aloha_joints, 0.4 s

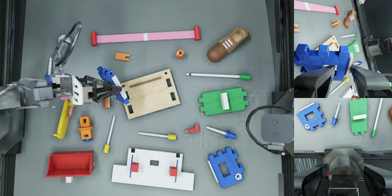R joints 0 -38 39 0 95 1, -1 -330 208, -1 -11 -99, 100 0 -1, 63. L joints 18 -10 58 18 -19 -83, 89 80 133, 16 -86 -49, -27 -52 81, 24. Camera 24 -4 714, 7 0 -100, 0 -100 -1
[0.308, -0.181, 1.007, 0.313, -0.330, -1.447, 0.37, -0.007, -0.664, 0.672, 0.008, 1.649, 0.011, 1.00]

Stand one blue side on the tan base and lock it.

[0.479, 0.132, 1.099, 0.587, -1.127, -1.583, 0.00, -0.007, -0.664, 0.672, 0.008, 1.649, 0.011, 1.00]
